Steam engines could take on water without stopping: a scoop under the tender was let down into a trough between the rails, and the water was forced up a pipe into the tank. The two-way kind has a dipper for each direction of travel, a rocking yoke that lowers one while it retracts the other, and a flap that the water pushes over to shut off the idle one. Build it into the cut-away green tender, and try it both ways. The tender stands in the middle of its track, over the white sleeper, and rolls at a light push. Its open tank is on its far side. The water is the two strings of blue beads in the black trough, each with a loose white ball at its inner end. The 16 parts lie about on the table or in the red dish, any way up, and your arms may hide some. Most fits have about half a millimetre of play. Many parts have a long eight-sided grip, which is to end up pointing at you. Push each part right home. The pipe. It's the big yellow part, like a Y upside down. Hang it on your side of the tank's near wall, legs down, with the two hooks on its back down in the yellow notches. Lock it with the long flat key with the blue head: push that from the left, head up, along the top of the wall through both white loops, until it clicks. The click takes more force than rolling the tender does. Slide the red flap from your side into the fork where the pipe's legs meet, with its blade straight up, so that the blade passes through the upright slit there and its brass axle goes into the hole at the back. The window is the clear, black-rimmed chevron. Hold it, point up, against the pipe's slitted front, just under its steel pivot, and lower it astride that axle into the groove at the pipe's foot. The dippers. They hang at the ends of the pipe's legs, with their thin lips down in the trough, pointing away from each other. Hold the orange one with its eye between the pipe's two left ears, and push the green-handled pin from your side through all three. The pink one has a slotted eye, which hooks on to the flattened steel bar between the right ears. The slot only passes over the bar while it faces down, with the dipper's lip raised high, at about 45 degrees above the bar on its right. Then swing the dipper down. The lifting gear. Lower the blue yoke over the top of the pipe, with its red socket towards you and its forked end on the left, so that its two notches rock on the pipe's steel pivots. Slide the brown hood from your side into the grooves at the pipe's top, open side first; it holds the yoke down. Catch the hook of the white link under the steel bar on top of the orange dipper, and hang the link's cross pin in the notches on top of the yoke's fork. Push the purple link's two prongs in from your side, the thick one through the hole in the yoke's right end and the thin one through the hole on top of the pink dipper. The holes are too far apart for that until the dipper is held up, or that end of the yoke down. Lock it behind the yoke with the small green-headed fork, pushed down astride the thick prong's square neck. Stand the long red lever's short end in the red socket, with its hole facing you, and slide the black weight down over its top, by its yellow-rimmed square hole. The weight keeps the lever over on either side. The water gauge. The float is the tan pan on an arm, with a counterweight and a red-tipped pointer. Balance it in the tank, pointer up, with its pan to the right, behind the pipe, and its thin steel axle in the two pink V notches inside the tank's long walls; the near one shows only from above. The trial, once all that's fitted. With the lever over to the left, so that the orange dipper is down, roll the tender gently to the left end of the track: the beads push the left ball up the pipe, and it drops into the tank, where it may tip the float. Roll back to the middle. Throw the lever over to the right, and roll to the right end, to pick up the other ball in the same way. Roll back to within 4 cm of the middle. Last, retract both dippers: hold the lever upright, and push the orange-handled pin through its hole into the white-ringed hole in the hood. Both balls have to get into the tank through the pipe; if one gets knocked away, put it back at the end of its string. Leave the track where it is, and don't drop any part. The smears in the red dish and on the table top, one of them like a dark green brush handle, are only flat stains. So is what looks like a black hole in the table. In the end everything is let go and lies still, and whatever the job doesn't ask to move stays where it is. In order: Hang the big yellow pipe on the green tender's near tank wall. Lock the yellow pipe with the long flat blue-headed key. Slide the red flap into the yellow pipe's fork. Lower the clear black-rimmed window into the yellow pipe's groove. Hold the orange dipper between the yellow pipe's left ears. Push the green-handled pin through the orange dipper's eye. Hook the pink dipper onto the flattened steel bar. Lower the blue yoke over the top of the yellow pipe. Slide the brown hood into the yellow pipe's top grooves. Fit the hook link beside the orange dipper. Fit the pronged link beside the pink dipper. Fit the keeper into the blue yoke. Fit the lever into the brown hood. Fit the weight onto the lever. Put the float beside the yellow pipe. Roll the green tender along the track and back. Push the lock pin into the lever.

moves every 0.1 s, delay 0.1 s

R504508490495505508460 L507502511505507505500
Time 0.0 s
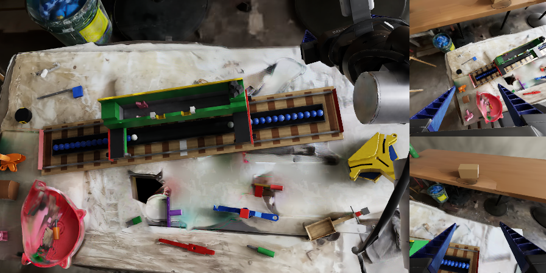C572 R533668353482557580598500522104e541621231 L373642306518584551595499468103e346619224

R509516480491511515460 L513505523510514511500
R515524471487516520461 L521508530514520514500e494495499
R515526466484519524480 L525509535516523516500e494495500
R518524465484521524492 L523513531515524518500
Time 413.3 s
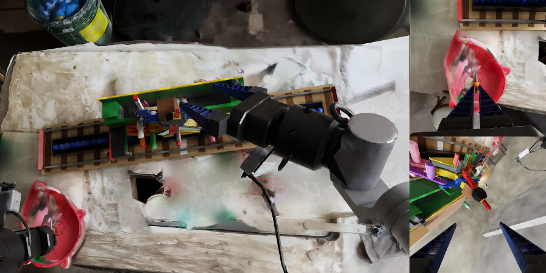C572 R469659317412521543455431443103e551613231 L378704260496596528599500514012e331591246

L500486500
L500488500
L501493500
L501498500
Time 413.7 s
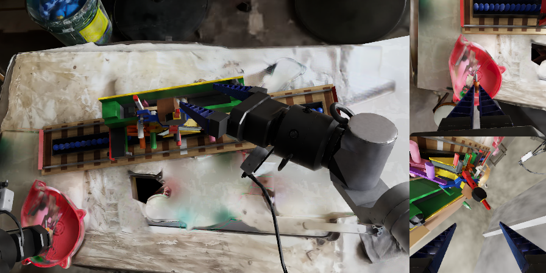C572 R469659317412521543455431443103e551613231 L378698260496596528599500514012e330588245

hold
hold
R498499499496493502460 L513497507501500494490
R496498498492486503460 L527493514502500488490
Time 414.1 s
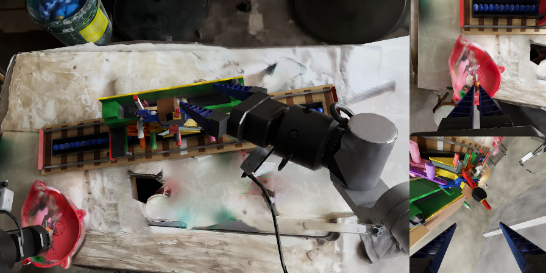C572 R468658316411521541457430443096e550613233 L380698260498596528599498514012e330588246

R497497501488482500460 L538489521503501483490
R497497500485479497460 L545487523503501480490
R497496501485479492467 L545487525503501480490
R496497501484480489484 L545487525503501480490
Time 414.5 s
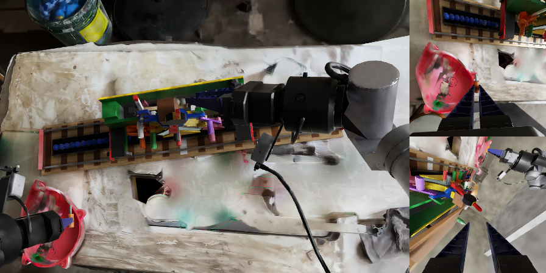C572 R466657314404525510473418449035e546607250 L397693268523592530595472512012e330585246

R495496500483482482500 L545487526503501479490
R496496500483484476500 L547487525503501479490
R496493500485489472500 L548488524503501479490
R495495501487494468500 L549488522502501478490
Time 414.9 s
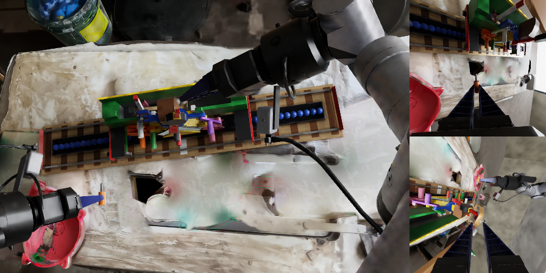C572 R464655313416549477460415466025e537594269 L417687278551580533582444509012e331587247

R495494499492498466500 L547489523502501479490
R495494499495502466500 L547489523503501479490
R496494498498505469500 L545489522502501480490
R496495499501508471500 L542490522501500481490
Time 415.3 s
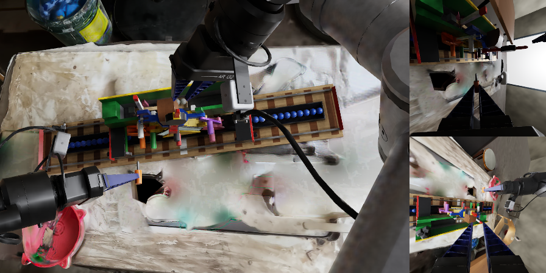C572 R462654313447578467423440480025e531577278 L438681287574558533560421505012e336599247

R495499497503508476500e484476508 L535491523502500484490
R495503496503507480500e482484507 L528494521501500486490
R493510494502504488500 L517498520501500492490
R494516495502501494500 L509501519500500496490
